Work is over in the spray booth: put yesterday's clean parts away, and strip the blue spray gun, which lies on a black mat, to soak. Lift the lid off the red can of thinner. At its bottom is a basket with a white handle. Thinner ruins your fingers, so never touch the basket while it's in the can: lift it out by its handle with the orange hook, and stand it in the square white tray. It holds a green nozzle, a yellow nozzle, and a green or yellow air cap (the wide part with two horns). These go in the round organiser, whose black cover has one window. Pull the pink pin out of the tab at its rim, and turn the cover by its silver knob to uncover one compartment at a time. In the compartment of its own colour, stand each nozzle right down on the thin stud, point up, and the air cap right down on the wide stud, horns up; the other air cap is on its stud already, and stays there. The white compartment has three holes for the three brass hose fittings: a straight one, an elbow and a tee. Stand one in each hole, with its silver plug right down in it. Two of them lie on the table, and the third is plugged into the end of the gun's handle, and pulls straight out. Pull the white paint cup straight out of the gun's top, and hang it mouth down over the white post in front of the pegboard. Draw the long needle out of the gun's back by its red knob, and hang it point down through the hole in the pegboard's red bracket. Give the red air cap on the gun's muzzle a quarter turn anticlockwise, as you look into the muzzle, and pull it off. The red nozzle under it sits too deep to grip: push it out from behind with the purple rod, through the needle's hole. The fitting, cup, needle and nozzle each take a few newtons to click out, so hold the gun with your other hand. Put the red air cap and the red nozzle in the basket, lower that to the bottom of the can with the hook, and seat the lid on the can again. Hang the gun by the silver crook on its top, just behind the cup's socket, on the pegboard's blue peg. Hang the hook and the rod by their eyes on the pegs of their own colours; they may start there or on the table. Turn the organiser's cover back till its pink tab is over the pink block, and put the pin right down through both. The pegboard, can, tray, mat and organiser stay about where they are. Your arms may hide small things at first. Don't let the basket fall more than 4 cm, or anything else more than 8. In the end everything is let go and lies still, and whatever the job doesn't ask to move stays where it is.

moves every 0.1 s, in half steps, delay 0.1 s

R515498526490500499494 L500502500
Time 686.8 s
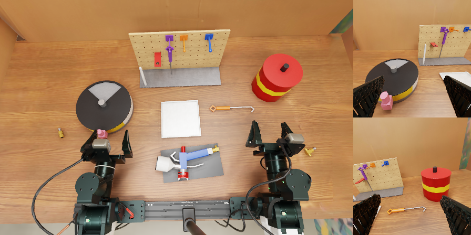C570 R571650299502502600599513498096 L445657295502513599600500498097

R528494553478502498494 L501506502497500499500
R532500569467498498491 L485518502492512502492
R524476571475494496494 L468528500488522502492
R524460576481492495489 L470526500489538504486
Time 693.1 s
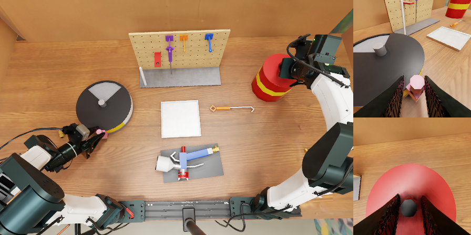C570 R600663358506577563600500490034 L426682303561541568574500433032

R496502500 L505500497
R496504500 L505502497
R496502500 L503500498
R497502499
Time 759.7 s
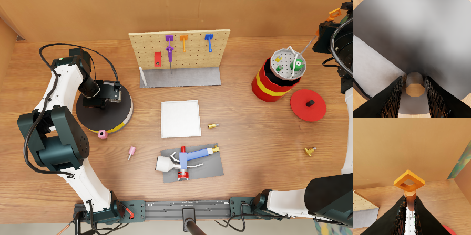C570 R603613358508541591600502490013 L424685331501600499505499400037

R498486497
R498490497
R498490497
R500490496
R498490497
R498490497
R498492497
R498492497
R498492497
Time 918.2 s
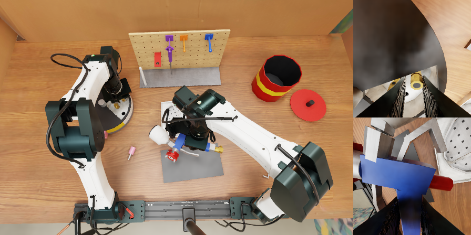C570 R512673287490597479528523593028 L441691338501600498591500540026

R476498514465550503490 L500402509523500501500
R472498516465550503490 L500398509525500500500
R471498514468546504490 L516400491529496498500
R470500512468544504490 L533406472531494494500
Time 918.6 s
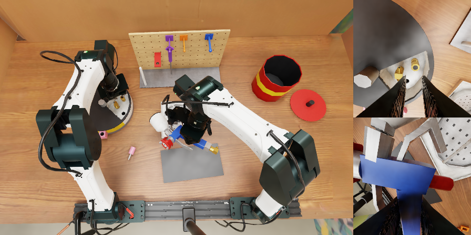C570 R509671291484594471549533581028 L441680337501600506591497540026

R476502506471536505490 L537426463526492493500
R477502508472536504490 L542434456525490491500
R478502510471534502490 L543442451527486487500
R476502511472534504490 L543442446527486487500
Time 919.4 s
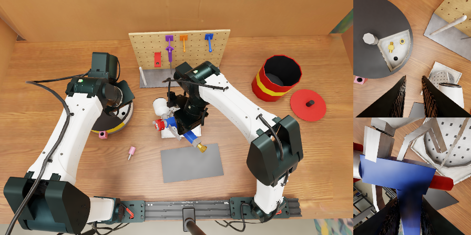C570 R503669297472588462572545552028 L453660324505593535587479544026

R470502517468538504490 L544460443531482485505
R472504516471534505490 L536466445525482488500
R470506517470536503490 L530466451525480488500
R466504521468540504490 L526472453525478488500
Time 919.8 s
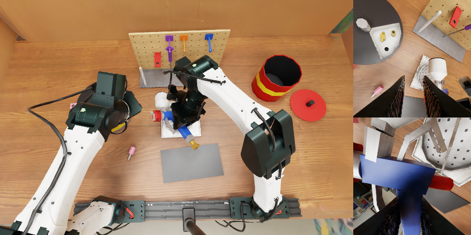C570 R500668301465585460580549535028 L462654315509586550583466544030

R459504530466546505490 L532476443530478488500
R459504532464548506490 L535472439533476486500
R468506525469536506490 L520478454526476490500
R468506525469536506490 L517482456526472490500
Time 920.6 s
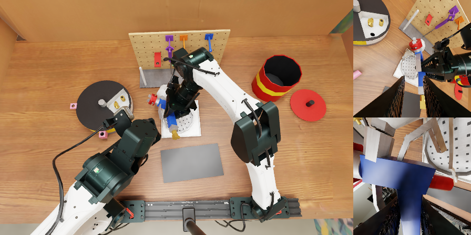C570 R491668310451577459586551494028 L477647298512568573574445540031

R468508525476528506490 L506498469525474491500
R473508522476524506490 L499494478524474489500
R476504518481520506490 L495496487520476491500
R477500515484516509490 L495498491517478493500
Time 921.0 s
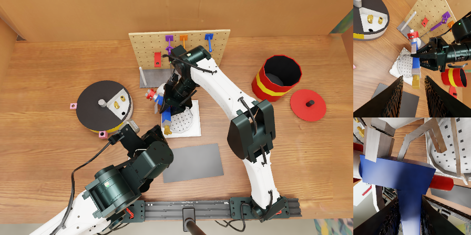C570 R487668313446575460584550480028 L481647292509560579569439538035

R479496512487514510490 L496502493515482494500
R478498510487512510490 L496508493512484498500
R479498507489510509490 L497510495511486499500
R479498507489508509490 L499510494511488499500
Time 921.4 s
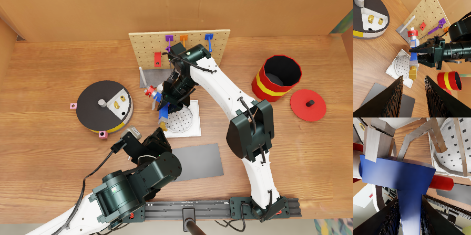C570 R485667315443573462582550473028 L483647290506555583565435538035

R481500506489508509490 L497510495509488500500
R484504504489506509490 L495508498507490501500
R488508502491504508490 L491506500506492499500
R489510501492502507490 L489504501504494500500
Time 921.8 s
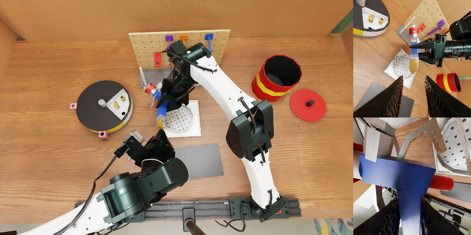C570 R484665317442573464581550469028 L484648290504552585564433538035

R489510501493500508490 L491506500
R489510501493500508490 L491504500
R489510501493500508490 L491506500
R493508499492498507490 L493504499
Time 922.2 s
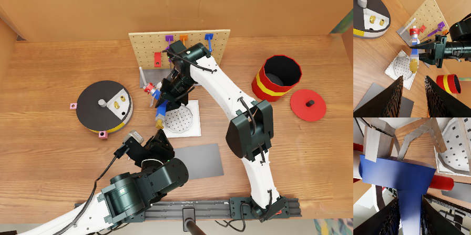C570 R483666317441572464580550468028 L484648290502552586563433539035

R496506497495498503490 L496500500
L497496499
R499496498
R501496497
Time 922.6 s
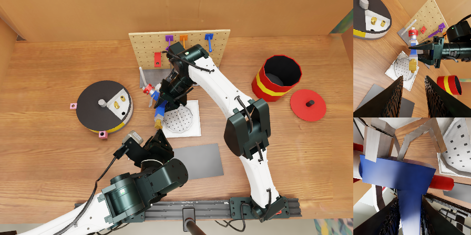C570 R482667317439570462579551467028 L483648290502551586563433539035

R502496499
hold
hold
hold
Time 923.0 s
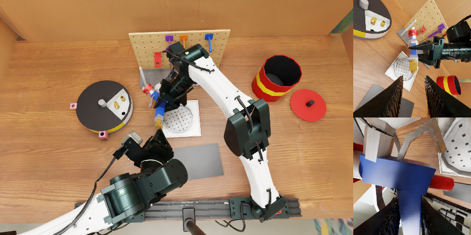C570 R482667317439569462579552468028 L483648290502551586563432539035

hold
L496494500501500497500
L491488500503498494500
L488492511502506492500
L488502523500514496500
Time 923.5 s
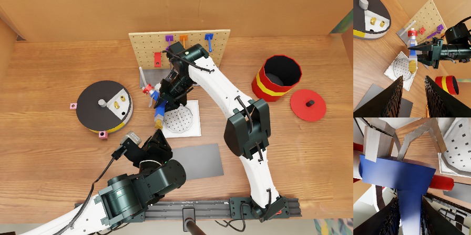C570 R482667317439569461579552468028 L482647290503549587561430537035

L492520527496516505500
L505534525491516512500
L512540521490514515500
L512536518489512513500
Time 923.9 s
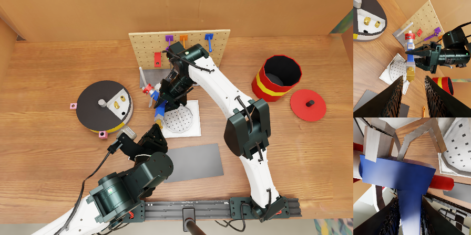C570 R482667317439569461579552468028 L481647294507547588559427534035

L509526511490510510500
L507520512492508507495
L508516514496506505495
L507520517496504505500
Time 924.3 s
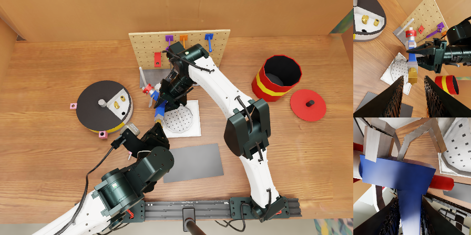C570 R482667317439569461579552468028 L482650296508549587562430534032

L504522516494504506500
L503522517494504506500
L502518512496506505500
L504514507496506505500
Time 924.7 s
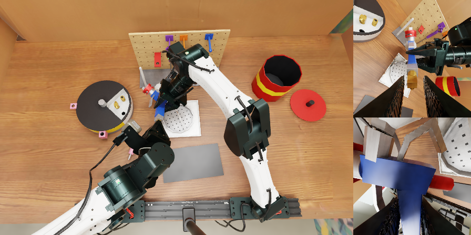C570 R482667317439570461579552468028 L482652299507549587563430534031

L502512503495506503500
L504510503495504503500
L502510503497504502500
L502508503
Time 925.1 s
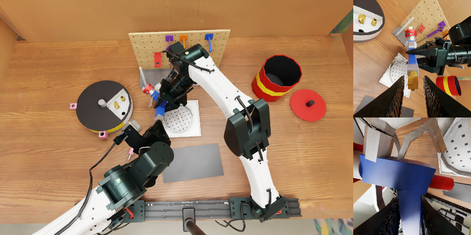C570 R482667317439570462580551468028 L482652299508550586564431534031

L502508503
L503506501
hold
hold
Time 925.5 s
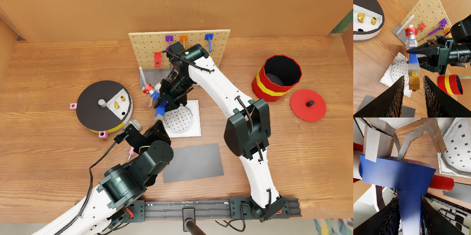C570 R482667317439570462580551468028 L482653299509551586565432534031

hold
hold
L498500501500498500469
L498500501500498500469
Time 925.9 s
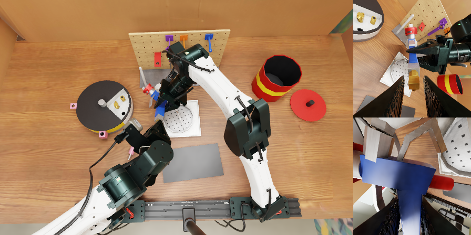C570 R482667317439570462580551468028 L482653299509551586565432534023

L500500500500498500486
L498498501500498500486
L498498501500498500486
L501476502504498495490
L504454503509498491490
L503450494509500491490
L504446482509500491490
L501442477509500491490
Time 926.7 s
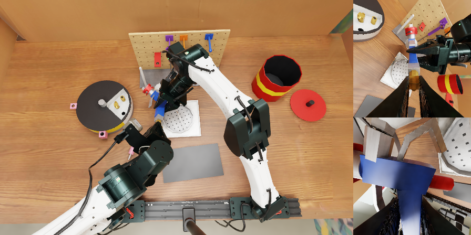C570 R482666316439569461580551468028 L482653298509552585565432534015

R503502505 L500440475510498490490
R504502507 L499440473509498488490
R504502507 L498442476509496488490
R501502506 L501442481511496487490
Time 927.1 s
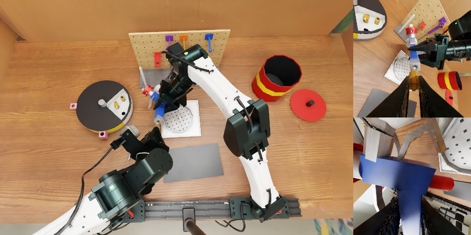C570 R482666316440569460580551467028 L481651293510553585566433534015

R499500503 L501454490510496490490
L501468497507496492490
L502476499504496495490
L503482498
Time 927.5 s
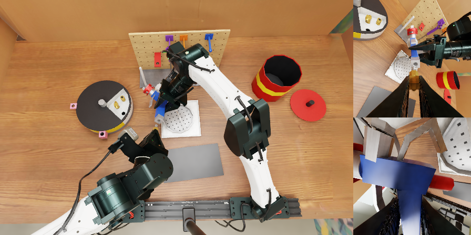C570 R482666316440570461580551467028 L481649291509552585565432534015

L503486498503498498490
L503488498502498499490
L503488498
L504484500
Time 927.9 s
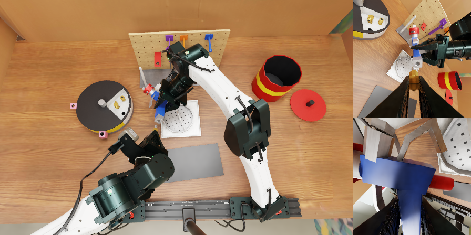C570 R482666316440570461580551467028 L480650291508553584565433536015

L504480500505500497490
L504480500505500497490
L504480500505500497490
L504480500505500497490
L504480500505500497490
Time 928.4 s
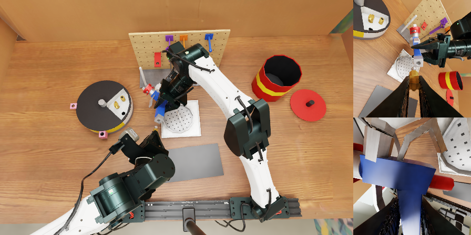C570 R482666316440570461580551467028 L481651291508553584566434536015

L504482503505498497490
L501484502
L501488502
L500494500
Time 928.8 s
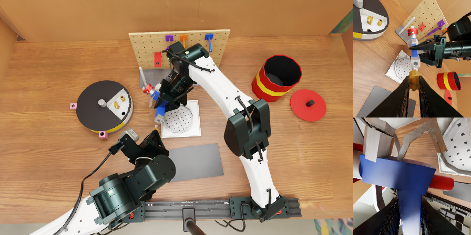C570 R482666317440570461580551467028 L481649291508551585565433535015

hold
hold
hold
L477514497487500501490
L454528496471500502490
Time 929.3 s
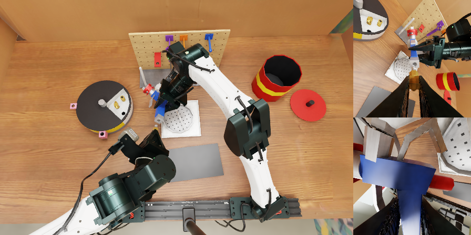C570 R482666317440570461580551468028 L480648291507552585565433535015

L443540504460502502490
L450550510454508503490
L458556515449514503490
L461560520445520503490
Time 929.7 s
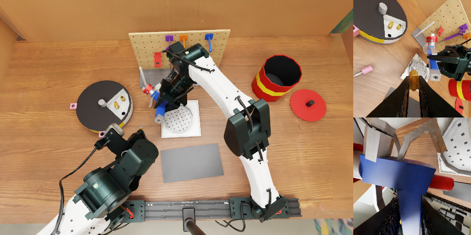C570 R482666317440570461580551468028 L468654292499567574564443552015

L483544514458522498490
L487542518461524496490
L481542527459522496490
L481538527464516497490
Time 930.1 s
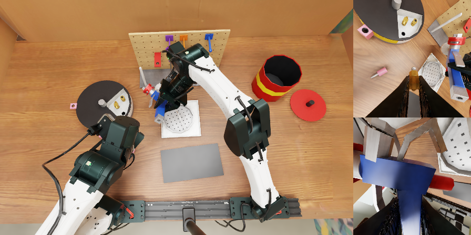C570 R482666317440570461580551468028 L460661296498583556566459563015

L479540532463518495490
L473538538463516495490
L474534540466514496490
L476538543466514496490
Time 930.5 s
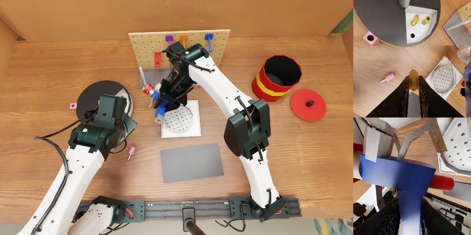C570 R482666317440570461580551468028 L453667303497593538568474569015

L473536550466512496490
L470536553468508495490
L471538555470508496490
L470536561470508496490
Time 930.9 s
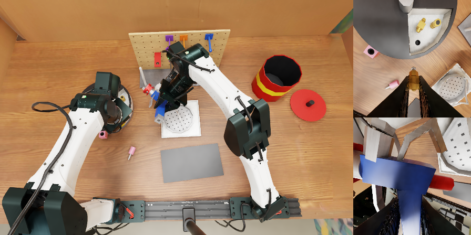C570 R482666317440570461580551468028 L447672311496598519569489571015

L468538566469506497490
L475552558475506496490
L482564549484504495490
L489552525488502495490
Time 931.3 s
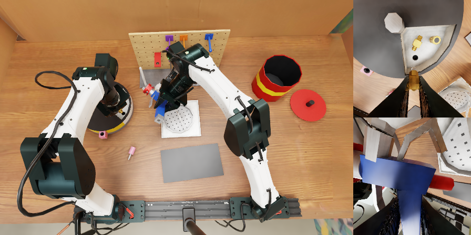C570 R482666317440570461580551468028 L443677322495600505571500570015

L493552499490502494490
L496550489493500495490
L495556480491500496490
L497564465484500495490
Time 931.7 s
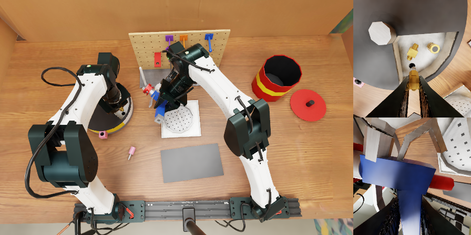C570 R482666317440570461580551468028 L442682325495600504572501570015

L497556465484500495490
L497528483493500495490
L499502498503500496490
hold
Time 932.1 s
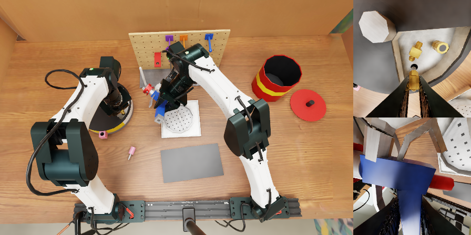C570 R482666317440570461580551468028 L442685324495600502572502570015

hold
L500502496
L500502496
L499502494
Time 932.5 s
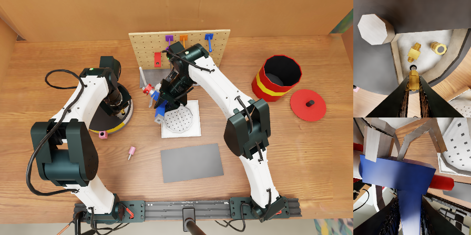C570 R482666317440570461580551468028 L442685325495600503572501570015

L500502491
L500502491
L502502495
hold
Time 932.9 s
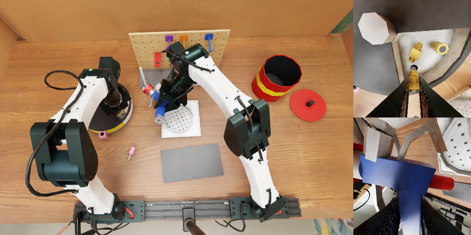C570 R482666317440570461580551468028 L442686324496600503572501570015

hold
hold
hold
hold
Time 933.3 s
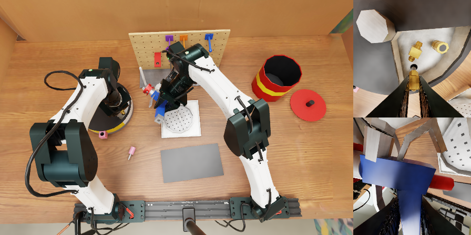C570 R482666317440570461580551468028 L442686324497600503572500570015

L497500502
L496500505502500499490
L496500505
hold
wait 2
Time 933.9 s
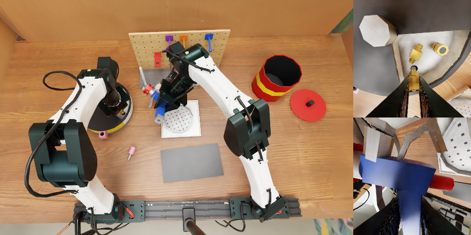C570 R482666317440570461580551468028 L442686324497600503572500570015

hold
L503506501
L505514497496500500490
L504514495
L504518495493500499490
L505524493491500500490
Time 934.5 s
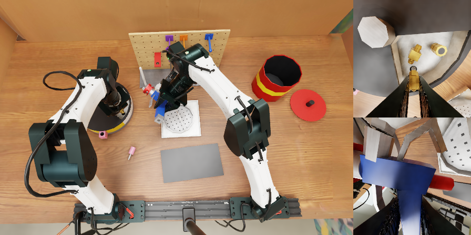C570 R482666317440570461580551468028 L442686325497600504572499570015

L505526493491500500490
L505532493489500501490
L504538491488500500490
L504540491487500501490
L506540490487500501490
L504536491488500500490
L504534491488500500490
L504534491488500500490
L504534491488500500490
L504534491488500500490
L504534491489500501490
L504532491489500501490
L504532491488500500490
L502532492488500500490
L502532492489500501490
L504532491489500501490
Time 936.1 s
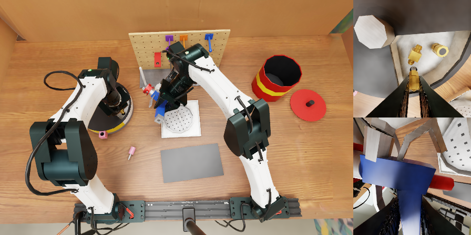C570 R482666317440570461580551468028 L442687325497600503572500570015

L504532491489500501490
L503522494494500501490
L501510497497500499490
L502496499500500500490
L503484501504500500490
L504476503507500501490
L505466504510500501490
L504472503507500501490
L503480501
L502486499503500501490
L504486500
L503484501
L503484501
L503484501
L503484501
L503484501
L501484502
L500484504
L500486504
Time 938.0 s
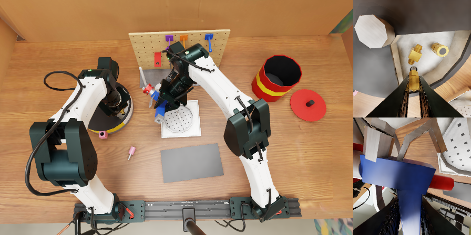C570 R482666317440570461580551468028 L442686325497600504572499570015

L500488504
L499492503
L499496503
hold
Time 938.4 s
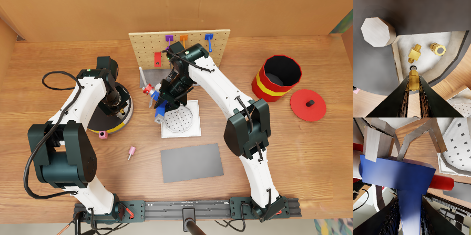C570 R482666317440570461580551468028 L442685325497600505572498570015

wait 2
L500510500498500501490
L501522497494500501490
L499530494491500500490
L495538491488500500490
L494546490486500499490
L495554487482500501490
L498550488484500500490
L499546489487500501490
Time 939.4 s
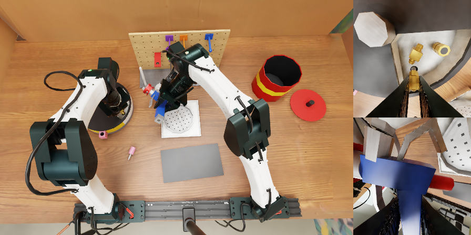C570 R482666317440570461580551468028 L442687324498600502571500570015

L497546490487500501490
L494544490488500502490
L494532494490500503490
L495518496495500503490
